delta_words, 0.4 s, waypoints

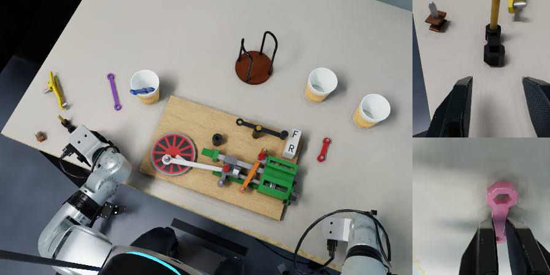R 373 930 69, 34 94 -6, 21 -1 98, 9. L -310 912 312, -64 50 58, 67 -1 75, 39. Camera 944, 0 94 33, 100 0 0

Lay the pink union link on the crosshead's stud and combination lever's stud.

R left 79 up 94 away 30 tipaway 20 cw 8 tipleft 2 close 9 L left 3 up 4 away 1 tipaway 1 tipleft 1 open 1
